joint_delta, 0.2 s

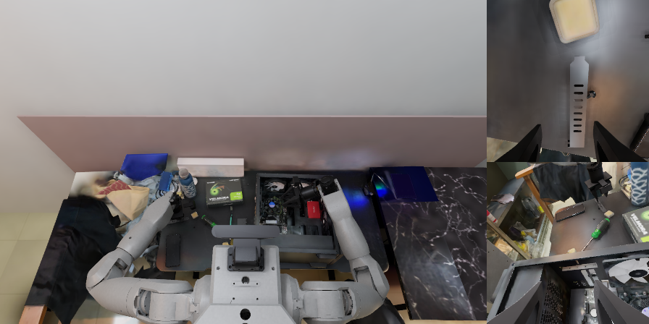R joints -10 -43 10 106 -23 -38 89, 449 -183 316, -19 91 -36, 93 5 -37, 44. L joints 15 56 -36 -96 -30 41 76, 492 369 55, 1 5 -100, -97 -25 -2, 44. Camera -86 2 1492, 54 0 -84, -1 -100 -1

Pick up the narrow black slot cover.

R498502491497505499512501 L499502497501500495502501
